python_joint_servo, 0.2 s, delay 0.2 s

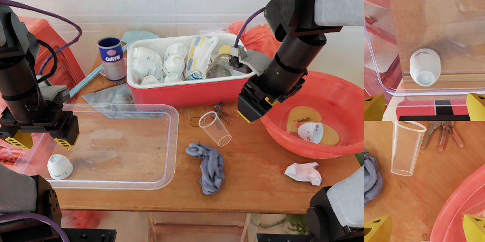R joints 12 79 56 -54 -11 -31, 259 -145 115, 17 23 -96, 70 -72 -5, 61. L joints 15 72 47 -65 0 15, 178 276 89, 0 -1 -100, -1 -100 1, 72. Camera -181 -14 499, 72 4 -69, 4 -100 -2
right.servo_j([0.203, 1.380, 0.978, -0.945, -0.195, -0.544])
right.gripper.move(0.061)
left.servo_j([0.256, 1.256, 0.818, -1.137, 0.004, 0.263])
left.gripper.move(0.072)

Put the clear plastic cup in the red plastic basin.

right.servo_j([0.403, 1.412, 0.984, -0.841, -0.064, -0.195])
right.gripper.move(0.062)
left.gripper.move(0.071)
